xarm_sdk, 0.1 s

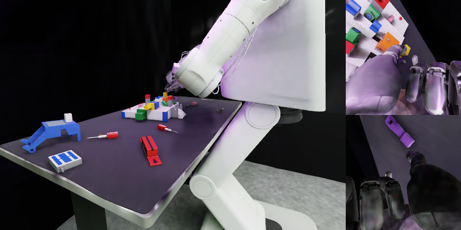R 616 -378 76, 30 -44 -85, -83 -55 -1, 54, tips -44 -63 202, -42 -126 201, -18 -75 99, 1 -78 90, 19 -87 80. L 472 -80 124, 91 15 -38, 18 -98 6, 24, tips -43 80 196, -41 111 196, -17 75 101, 3 76 93, 21 82 84. Camera -30 775 243, 47 -85 -26, -88 -48 0
right.set_servo_cartesian([616.3, -378.3, 75.6, -179.3, -32.2, -56.9])
right.set_gripper_position(487)
right.move_thumb(-44.2, -63.1, 202.2)
right.move_index(-41.9, -126.3, 201.0)
right.move_middle(-17.5, -74.6, 98.9)
right.move_ring(1.1, -78.3, 90.5)
right.move_little(19.4, -86.6, 80.0)
left.set_servo_cartesian([472.4, -79.6, 123.6, 170.6, -67.6, 19.2])
left.set_gripper_position(211)
left.move_thumb(-42.7, 79.7, 195.9)
left.move_index(-41.0, 110.9, 196.1)
left.move_middle(-16.6, 74.8, 100.8)
left.move_ring(2.7, 75.8, 92.7)
left.move_little(20.6, 82.5, 84.2)

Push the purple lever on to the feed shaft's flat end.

right.set_servo_cartesian([595.4, -412.7, 61.7, -179.7, -35.3, -52.1])
right.set_gripper_position(501)
right.move_thumb(-44.1, -63.6, 202.2)
right.move_index(-41.8, -126.0, 201.0)
left.set_servo_cartesian([472.5, -79.8, 123.7, 170.7, -67.5, 19.2])
left.set_gripper_position(232)
left.move_thumb(-42.3, 80.4, 195.6)
left.move_index(-40.8, 110.4, 195.9)
left.move_ring(2.8, 75.7, 92.8)
